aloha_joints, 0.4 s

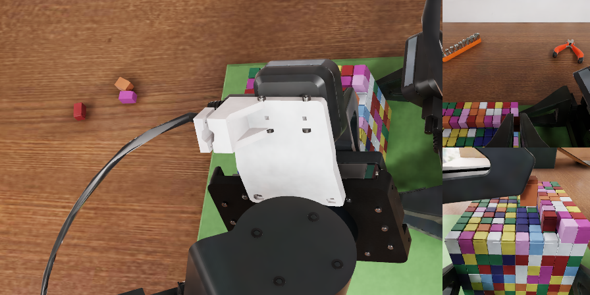R joints 15 135 48 58 -74 -28, 326 10 28, -2 99 -14, 100 2 0, 81. L joints -56 104 32 44 -53 -23, 321 15 100, 96 0 -30, 0 -100 1, 6. Camera 25 -203 698, 37 41 -83, 18 -91 -37
[-0.985, 1.819, 0.561, 0.775, -0.922, -0.405, 0.06, 0.269, 2.353, 0.835, 1.010, -1.292, -0.496, 0.85]

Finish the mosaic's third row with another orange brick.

[-0.965, 1.871, 0.576, 0.793, -0.901, -0.404, 0.03, 0.269, 2.353, 0.835, 1.010, -1.292, -0.496, 0.83]
